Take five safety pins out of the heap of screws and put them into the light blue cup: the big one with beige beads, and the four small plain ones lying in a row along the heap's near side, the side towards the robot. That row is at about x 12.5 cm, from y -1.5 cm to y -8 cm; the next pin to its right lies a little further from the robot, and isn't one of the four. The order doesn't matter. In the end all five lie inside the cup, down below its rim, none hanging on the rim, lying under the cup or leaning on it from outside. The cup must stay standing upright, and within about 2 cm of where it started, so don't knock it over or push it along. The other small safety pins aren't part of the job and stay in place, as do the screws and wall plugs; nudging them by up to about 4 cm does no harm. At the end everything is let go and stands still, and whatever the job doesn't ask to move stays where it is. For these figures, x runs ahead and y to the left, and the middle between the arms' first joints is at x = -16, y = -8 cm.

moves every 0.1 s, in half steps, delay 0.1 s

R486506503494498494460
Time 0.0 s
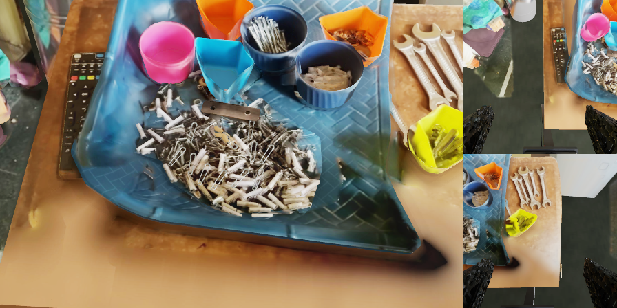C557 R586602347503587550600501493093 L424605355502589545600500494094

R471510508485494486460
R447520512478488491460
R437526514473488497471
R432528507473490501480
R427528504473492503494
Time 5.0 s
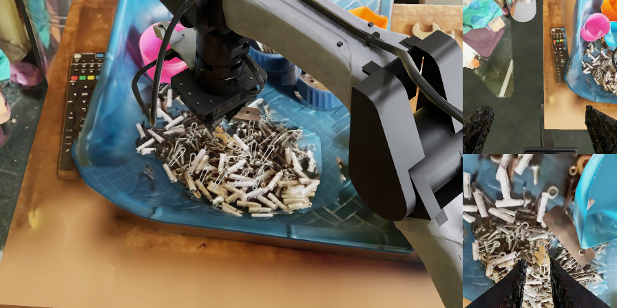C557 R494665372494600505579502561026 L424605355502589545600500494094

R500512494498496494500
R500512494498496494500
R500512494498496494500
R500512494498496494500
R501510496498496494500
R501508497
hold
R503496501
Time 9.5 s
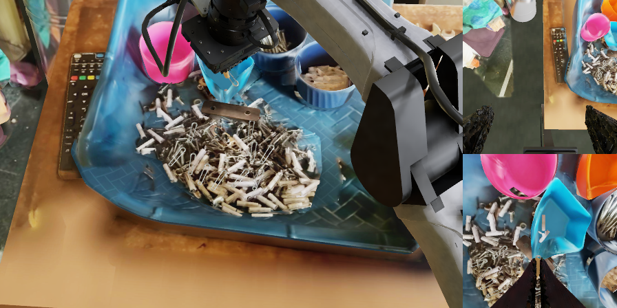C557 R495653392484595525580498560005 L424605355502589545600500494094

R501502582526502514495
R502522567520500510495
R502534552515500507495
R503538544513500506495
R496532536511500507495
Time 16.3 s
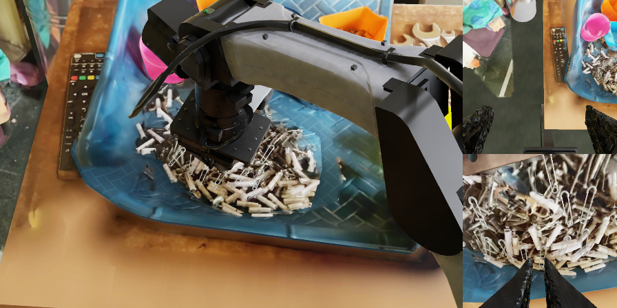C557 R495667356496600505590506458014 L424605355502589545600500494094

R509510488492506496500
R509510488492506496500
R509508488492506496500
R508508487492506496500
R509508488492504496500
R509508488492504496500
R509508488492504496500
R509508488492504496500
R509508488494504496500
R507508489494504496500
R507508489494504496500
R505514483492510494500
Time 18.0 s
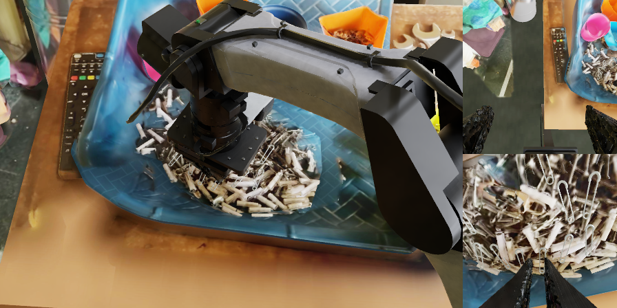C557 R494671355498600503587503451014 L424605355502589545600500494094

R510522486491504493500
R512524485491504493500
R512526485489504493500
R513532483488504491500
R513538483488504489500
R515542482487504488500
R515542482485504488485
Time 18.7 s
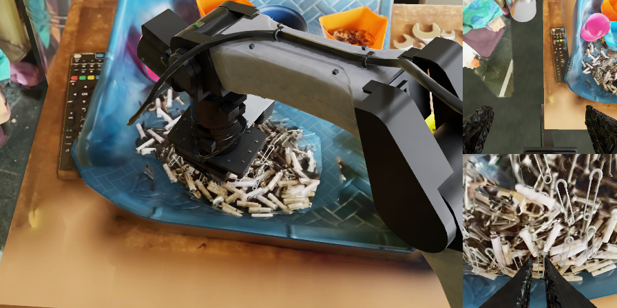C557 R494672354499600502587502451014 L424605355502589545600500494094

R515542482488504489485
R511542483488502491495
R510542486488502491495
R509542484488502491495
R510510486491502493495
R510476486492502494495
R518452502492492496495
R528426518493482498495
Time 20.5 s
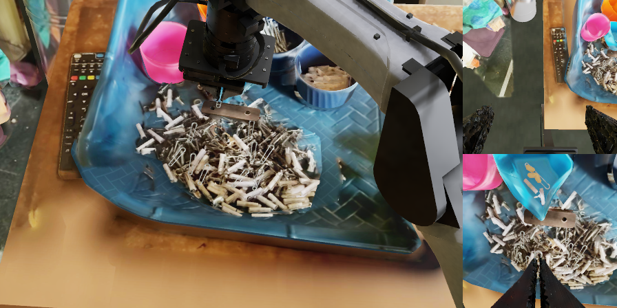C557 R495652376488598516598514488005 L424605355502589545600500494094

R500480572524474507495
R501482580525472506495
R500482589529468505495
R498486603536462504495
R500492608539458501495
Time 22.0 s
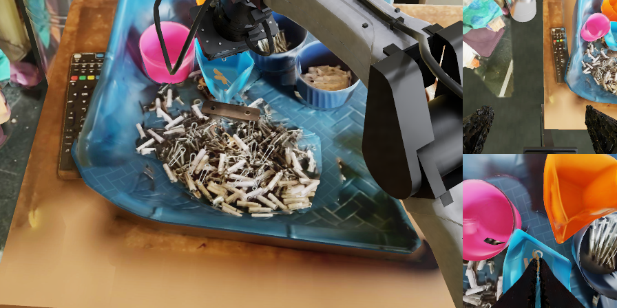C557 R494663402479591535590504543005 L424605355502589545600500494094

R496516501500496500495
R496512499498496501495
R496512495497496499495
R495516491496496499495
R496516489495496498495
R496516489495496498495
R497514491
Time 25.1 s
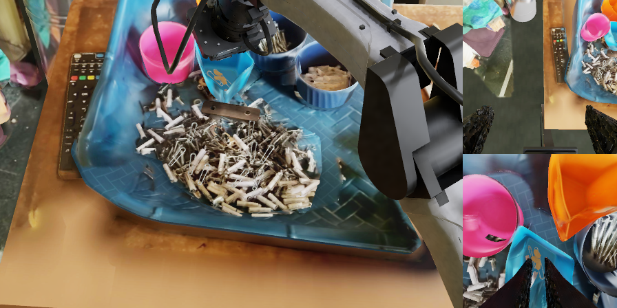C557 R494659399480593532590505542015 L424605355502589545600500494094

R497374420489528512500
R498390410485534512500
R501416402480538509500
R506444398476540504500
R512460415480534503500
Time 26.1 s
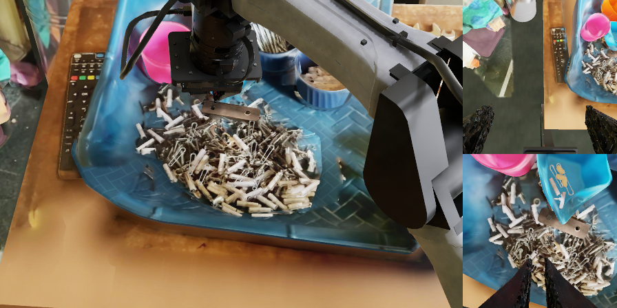C557 R491653371488598514599510511015 L424605355502589545600500494094

R503470429491534503500
R500490439490538501500
R497504450490542501500
R498502465492538503500
R498508475497534503500
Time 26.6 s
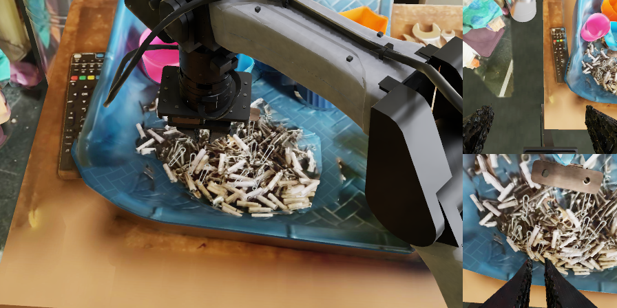C557 R490659359495600505599505491015 L424605355502589545600500494094

R495510487499530503500
R499516490498528501500
R496514495499524503500
R498520494496522501500
R500516494496516501500
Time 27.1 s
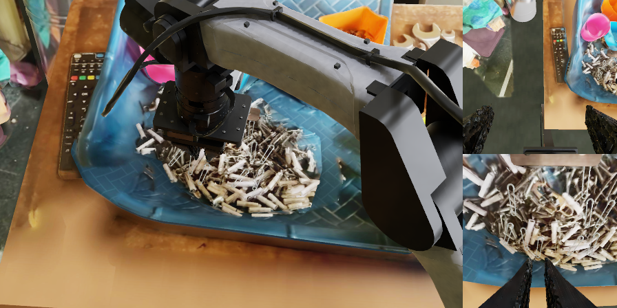C557 R490663357497600504597504478015 L424605355502589545600500494094

R499518496498514501500
R499520496498514501500
R499524496497516499500
R499524496496516499500
R498520494496514499500
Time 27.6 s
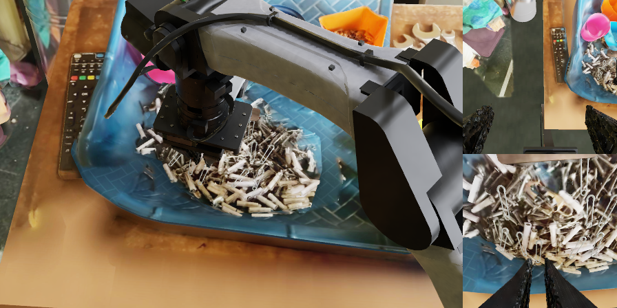C557 R490666357498600503596503471015 L424605355502589545600500494094

R500518494498512501500
R500514494498510501500
R500510494498508501500
R497502497499506503500
R497502497
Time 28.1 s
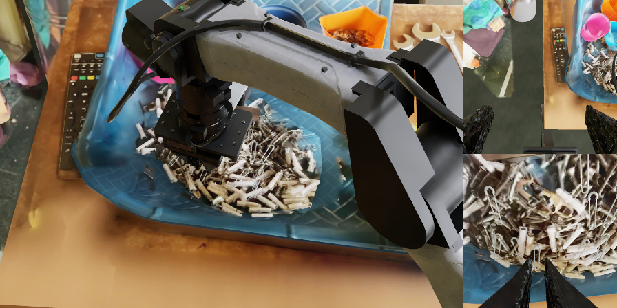C557 R490668357498600503595502468015 L424605355502589545600500494094

R499502496
R499502496
R499502496
R499502496
R501502496
R501502496
R501502496
R501502496
R500502494
R501500496
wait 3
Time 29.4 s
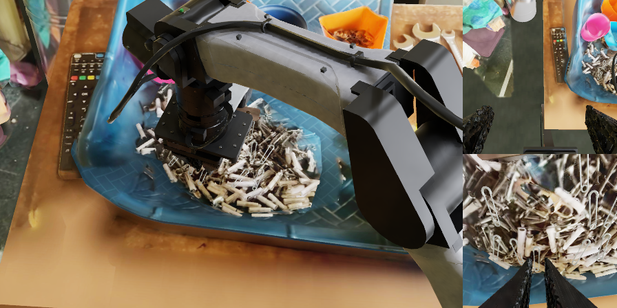C557 R490669357498600502594502467015 L424605355502589545600500494094

R492500490
R486504484
R486506486499500498500
R490504491
R497508497497502499500
R502514499497502497500
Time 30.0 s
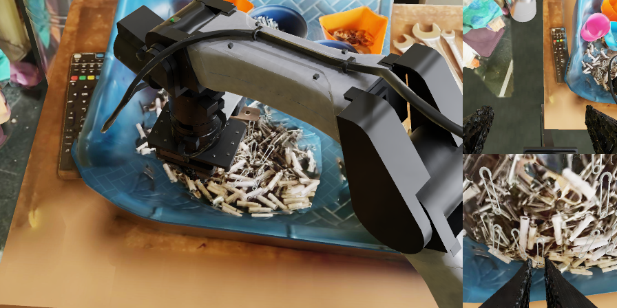C557 R489670354499600501594502467015 L424605355502589545600500494094

R504520499496502495500
R504522501496500495500
R504522501496500495500
R504524499496500495500
R506530498494500494500
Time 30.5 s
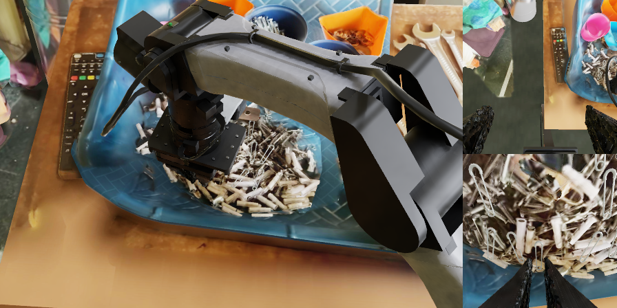C557 R489672354500600500594500466015 L424605355502589545600500494094

R508534497493500492500
R506534498494500494484
R508534497494500494484
R507534495493500492495
R509534495493500492495
R509534497493500492495
R509500495496500495495
R509466495
R519442512497492499495
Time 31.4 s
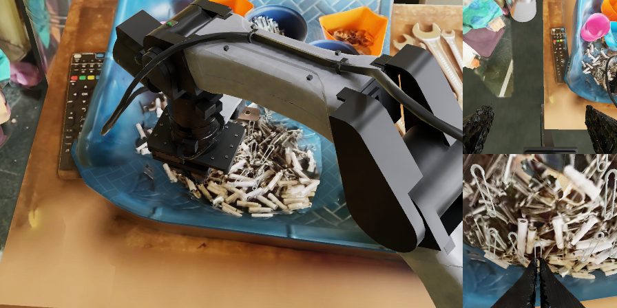C557 R488670354499600500594501466005 L424605355502589545600500494094

R529418528500486500495
R533414546505474502495
R538414559508466504495
R533428571513462506495
R525442578517460507495
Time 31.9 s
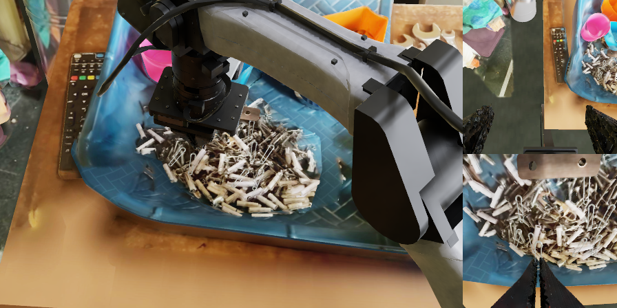C557 R489655365491599509598510480005 L424605355502589545600500494094

R522468556513468502495
R518480562516468503495
R513480572520470503495
R508478571521474505495
R509476586526474508495
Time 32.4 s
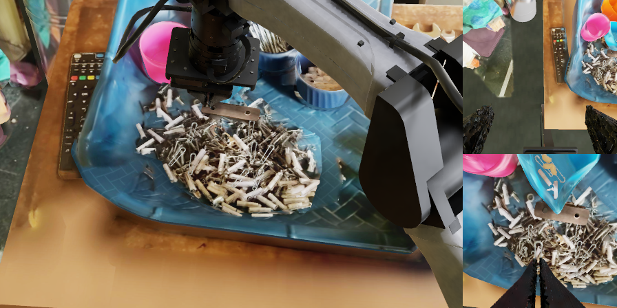C557 R491652374488598514599513496005 L424605355502589545600500494094

R511476596531470508495
R505478585528474507495
R506480595534472505495
R504482602537468504495
R501482587531472504495
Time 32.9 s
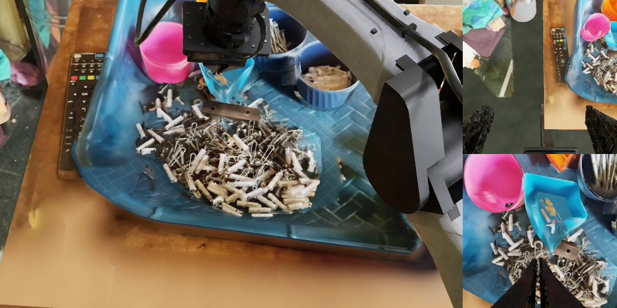C557 R493651386483596524598515512005 L424605355502589545600500494094

R505492592532470501495
R509500592534466499495
R508520584532462495495
R510536575526462491495
R509534554520470491495
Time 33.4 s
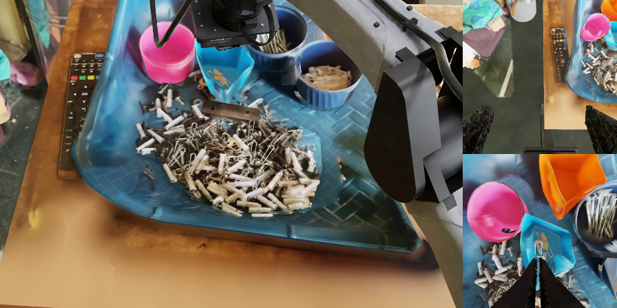C557 R495654398479592533594510532005 L424605355502589545600500494094

R500538542517476494495
R497532535516482497495
R497520535515488499495
R495510527513492500495
R493510522511494500495
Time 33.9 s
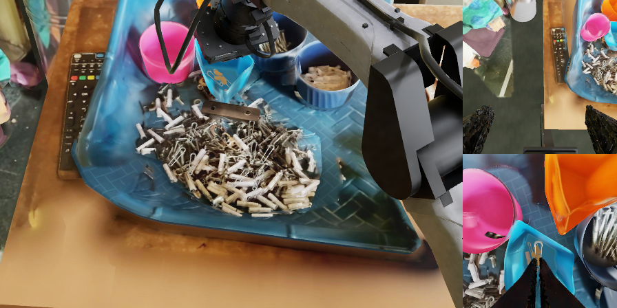C557 R494662400479592533591506541005 L424605355502589545600500494094

R495516515506494500495
R495516510506494498495
R496510514506496498495
R497510510504496499495
R495510504503494497495
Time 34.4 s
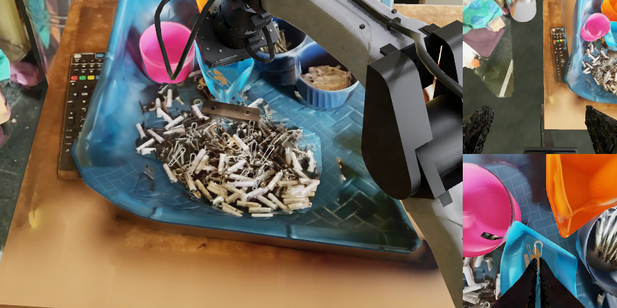C557 R495664400480592532591505542005 L424605355502589545600500494094

R494510500501494497495
R494508500501494497495
R496508501
R497508503
R499508503
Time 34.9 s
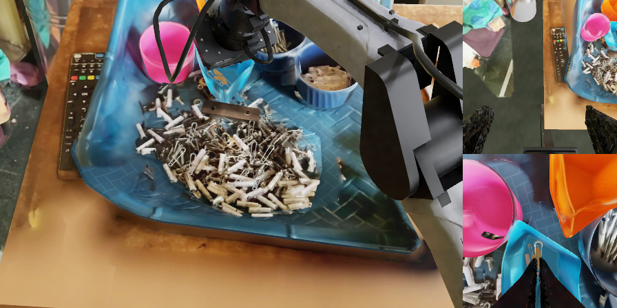C557 R494665399480593532590505543005 L424605355502589545600500494094

R499506503
R499506503
R499506503
R499506503
R499506503
R497506503
R499504503
R499504503
R499504503
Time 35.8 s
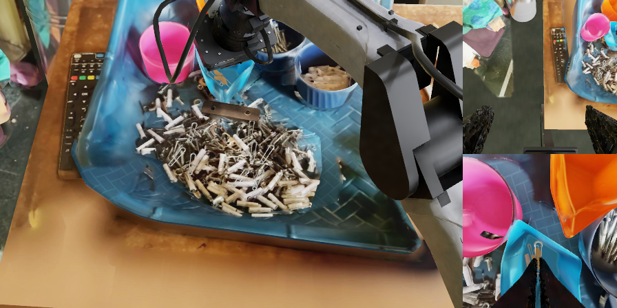C557 R494665399480593532590505543005 L424605355502589545600500494094

R499504503
R497504503502498499514
R499504503502498499510
R499504503502498499507
R498504505
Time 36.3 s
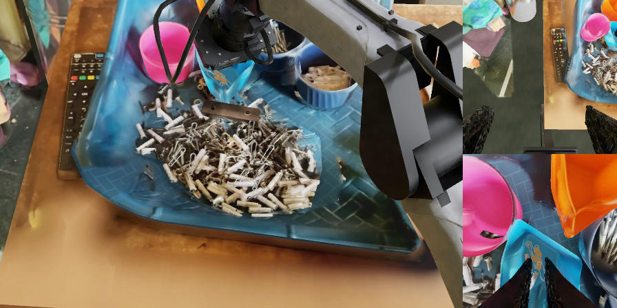C557 R494666399480593531590505544015 L424605355502589545600500494094

R496500506
R496498508
R496498508
R494478508504498501500
R493458509507498502500
R492418503508500506500
R494386494509502507500
R491370463503510508500
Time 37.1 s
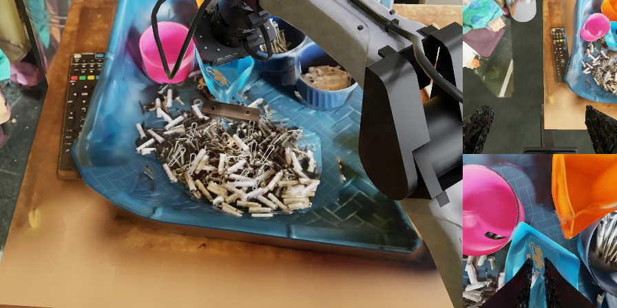C557 R493661400479592533590505544014 L424605355502589545600500494094

R491360438497518510500
R494390411486524507500
R496412399480528505500
R504428422484526503500
R508448421483526500500
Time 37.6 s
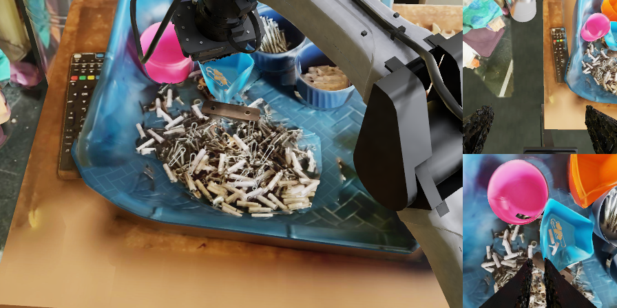C557 R489651387480595526593510536014 L424605355502589545600500494094

R510462414478528497500
R511460422482526498500
R506460415482526496500
R503460412483530495500
R507460423486528496500
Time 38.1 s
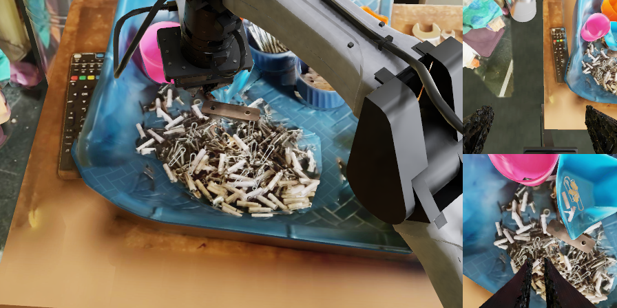C557 R487654373487598514597510522014 L424605355502589545600500494094

R499480430488530496500
R493498439489532498500
R497494455494530500500
R498502469496528499500
R498498488501526502500
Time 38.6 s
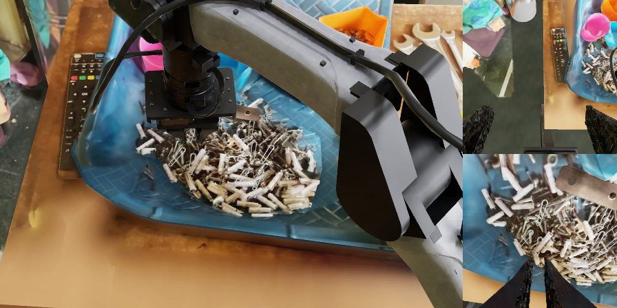C557 R486662360496600503600504508014 L424605355502589545600500494094

R497498497501524502500
R497504499500520500500
R497506497500516500500
R497512499500514500500
R499518498499514498500
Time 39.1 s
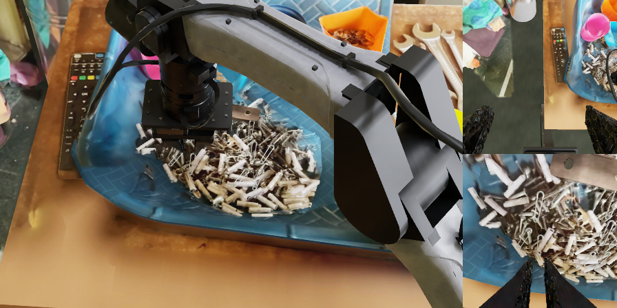C557 R486664360496600503600504497014 L424605355502589545600500494094

R500520500499512498500
R500520500499512498500
R500522500499510498500
R502522499497510497500
R503520501497510497500
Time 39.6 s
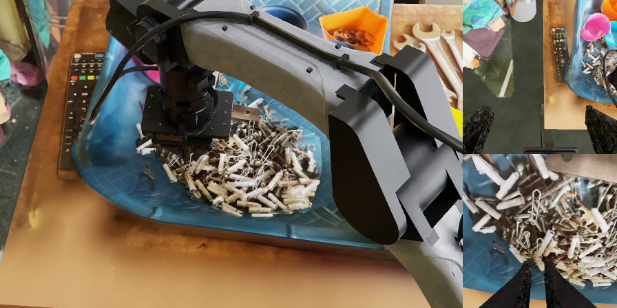C557 R485667360497600502600503493014 L424605355502589545600500494094

R501514502499508498500
R501506502500506500500
hold
hold
hold
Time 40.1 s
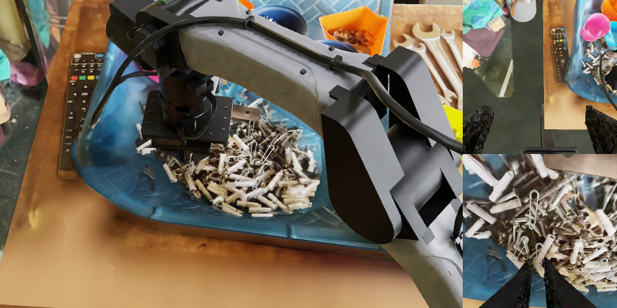C557 R485669360498600502600503491014 L424605355502589545600500494094

hold
R501504497499506498500
R501508496499506496500
R500516494497504497500
R502522493496502495500
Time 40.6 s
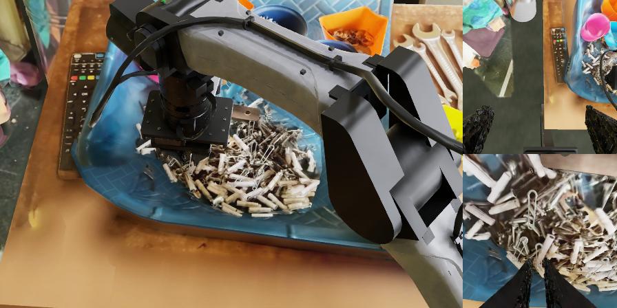C557 R485669360498600502599503489014 L424605355502589545600500494094

R502526495495500493500
R504528494495500493500
R504528494495500493500
R504526494495500493500
R504532494494500494500
